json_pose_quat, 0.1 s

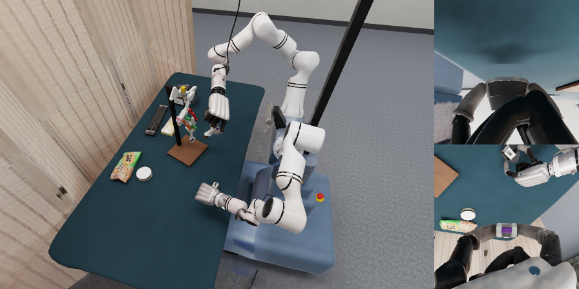R 302 155 368, 26 38 -89, -52 83 21, 23, tips 14 95 118, 4 119 150, -8 77 94, -25 82 78, -43 76 77. L 285 251 53, -16 -75 -64, 98 -21 1, 51, tips 23 89 126, 44 131 144, 34 76 79, 51 74 70, 61 81 51. Camera 133 785 1053, 15 -63 -76, -97 -24 0
{"right": {"position": [0.302, 0.155, 0.368], "rotation": [0.180, -0.244, 0.940, 0.157], "gripper": 0.023, "thumb": [0.014, 0.095, 0.118], "index": [0.004, 0.119, 0.150], "middle": [-0.008, 0.077, 0.094], "ring": [-0.025, 0.082, 0.078], "little": [-0.043, 0.076, 0.077]}, "left": {"position": [0.285, 0.251, 0.053], "rotation": [0.269, 0.706, 0.568, -0.326], "gripper": 0.051, "thumb": [0.023, 0.089, 0.126], "index": [0.044, 0.131, 0.144], "middle": [0.034, 0.076, 0.079], "ring": [0.051, 0.074, 0.070], "little": [0.061, 0.081, 0.051]}}

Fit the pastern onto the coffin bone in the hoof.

{"right": {"gripper": 0.000}, "left": {"position": [0.285, 0.254, 0.063], "rotation": [0.269, 0.705, 0.569, -0.326], "gripper": 0.000}}
